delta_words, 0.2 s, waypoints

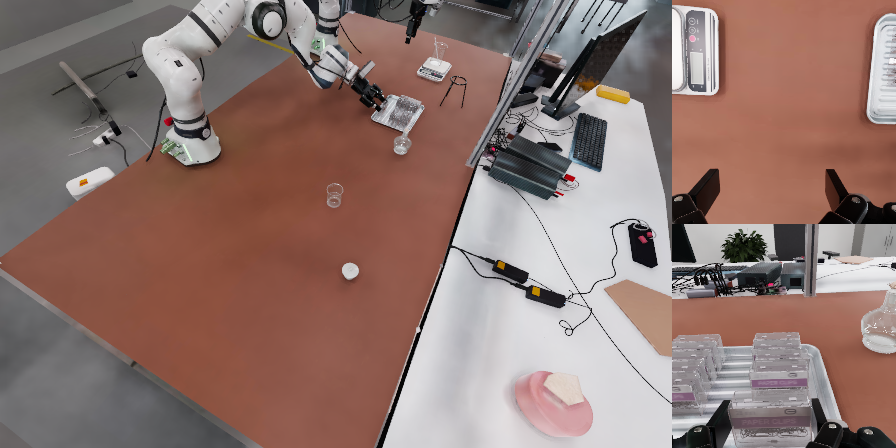R 273 803 1281, 79 43 -44, -48 1 -87, 67. L 412 647 1609, -1 100 -1, -45 -1 -89, 89. Camera 860, 6 81 59, 100 -7 0

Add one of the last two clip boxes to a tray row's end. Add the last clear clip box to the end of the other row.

R left 2 up 2 tipnear 1 close 39 L left 2 down 1 away 2 tipaway 0
